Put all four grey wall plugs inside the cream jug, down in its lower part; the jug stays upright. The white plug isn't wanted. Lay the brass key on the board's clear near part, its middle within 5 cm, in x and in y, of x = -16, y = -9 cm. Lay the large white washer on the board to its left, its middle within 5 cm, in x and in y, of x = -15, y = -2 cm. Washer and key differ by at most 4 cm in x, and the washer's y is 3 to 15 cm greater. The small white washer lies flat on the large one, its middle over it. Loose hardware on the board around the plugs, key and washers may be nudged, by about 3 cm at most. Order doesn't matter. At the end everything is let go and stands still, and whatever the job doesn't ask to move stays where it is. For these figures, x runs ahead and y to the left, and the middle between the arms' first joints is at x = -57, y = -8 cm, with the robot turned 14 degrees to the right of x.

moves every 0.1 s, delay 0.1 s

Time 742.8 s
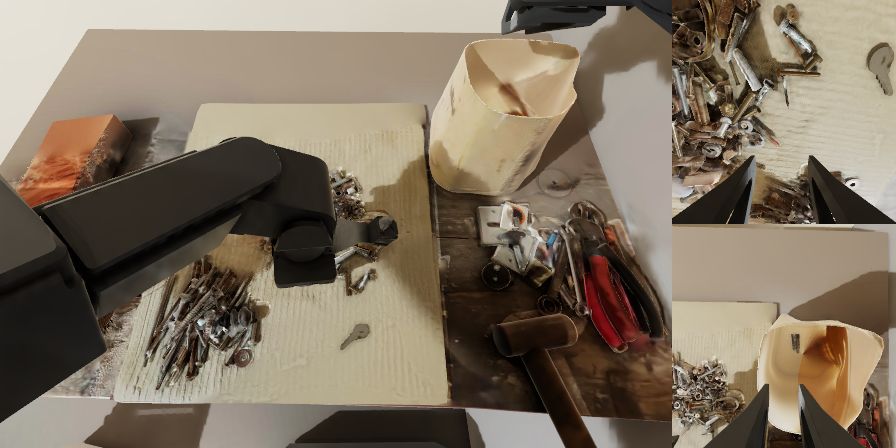C565 R548563334499590544600500502022e591520248 L490616283495600495511496401040e445526242

L496510503499502501500
L496510503500502501500
L496508501
L497506499
L499504498
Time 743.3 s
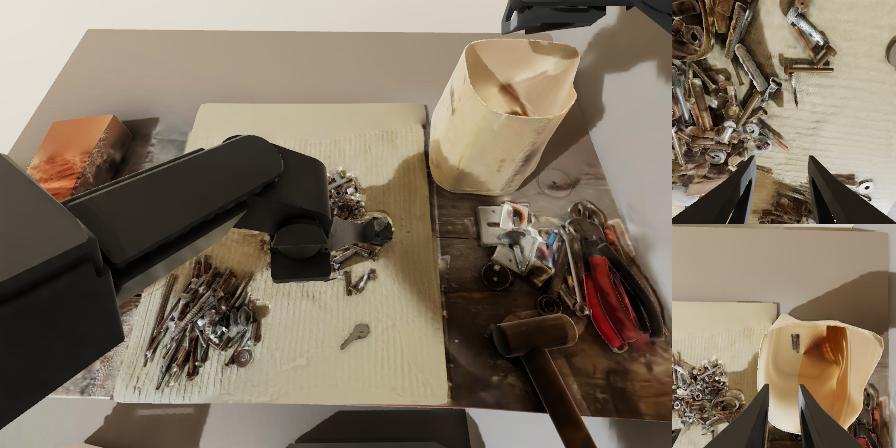C565 R548563334499590544600500502022e591520248 L489618285494600495509496400040e447527243

L499504499
L499504498
L499504498
L499503498
hold
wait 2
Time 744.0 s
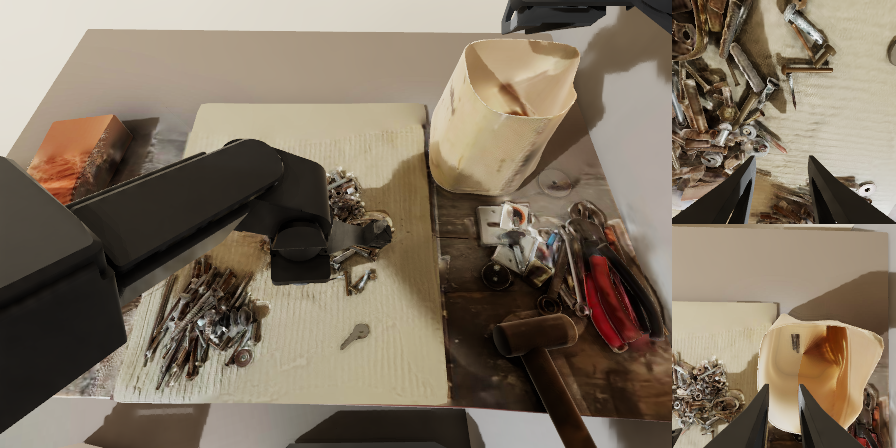C565 R548563334499590544600500502022e591520248 L489619284494600495509495400040e448528243

L499506501
L499512501
L499511500
L500508500
L501506501
L501504501
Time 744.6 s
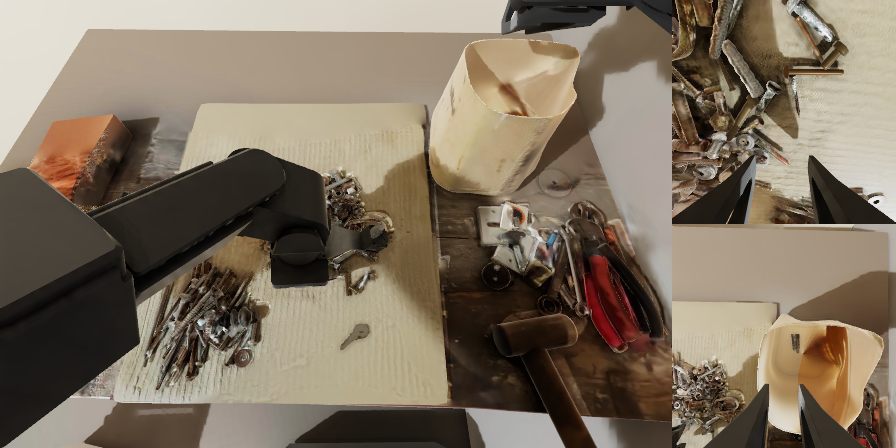C565 R548563334499590544600500502022e591520248 L488623284494600495509496400040e449530243

L501505499
L500504501
L500505501
L501505500
L501504499
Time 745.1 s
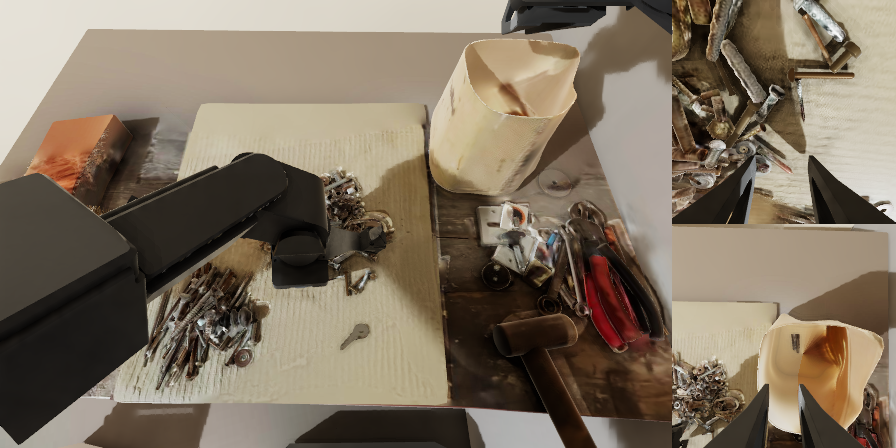C565 R548563334499590544600500502022e591520248 L488625285494600495509496400040e450531243

L501504500
L501504500
L500505499
L500505498
L500504497
